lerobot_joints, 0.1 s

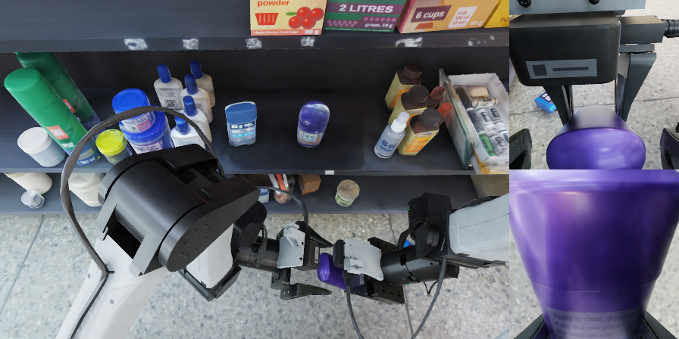R joints -11 107 27 -13 -30 -96, 201 -184 -69, 5 50 -86, 99 -12 -1, 51. L joints -40 140 39 76 55 23, 209 -125 -25, -13 -96 -24, -99 14 -3, 83. Camera 54 4 554, 53 0 -85, 0 -100 0
{"right_j1.pos": -11.4, "right_j2.pos": 107.4, "right_j3.pos": 27.1, "right_j4.pos": -12.8, "right_j5.pos": -30.4, "right_j6.pos": -95.6, "right_grip.pos": 52, "left_j1.pos": -39.7, "left_j2.pos": 140.2, "left_j3.pos": 38.9, "left_j4.pos": 76.4, "left_j5.pos": 55.2, "left_j6.pos": 22.9, "left_grip.pos": 84}

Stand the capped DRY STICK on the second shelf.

{"right_j1.pos": -11.4, "right_j2.pos": 107.2, "right_j3.pos": 27.1, "right_j4.pos": -13.1, "right_j5.pos": -32.3, "right_j6.pos": -95.1, "right_grip.pos": 9, "left_j1.pos": -36.4, "left_j2.pos": 139.0, "left_j3.pos": 36.4, "left_j4.pos": 75.7, "left_j5.pos": 58.2, "left_j6.pos": 23.8, "left_grip.pos": 84}
